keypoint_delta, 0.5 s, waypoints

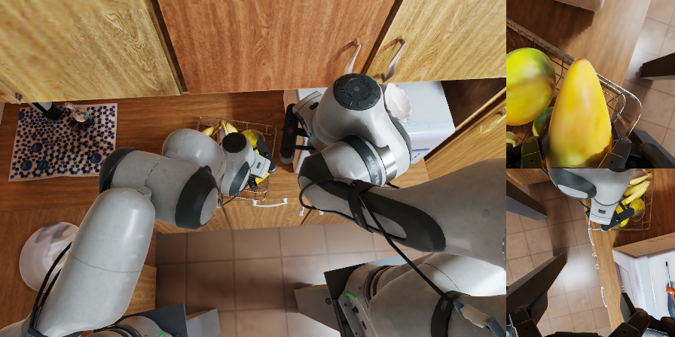R 151 776 303, -1 100 8, 17 -7 98, 89. L -11 1208 405, 12 99 4, 37 -1 -93, 69. Camera 1306, 0 94 34, 100 0 0

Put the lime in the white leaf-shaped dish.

R500500500504498523496502478 L500492500498500504501500495
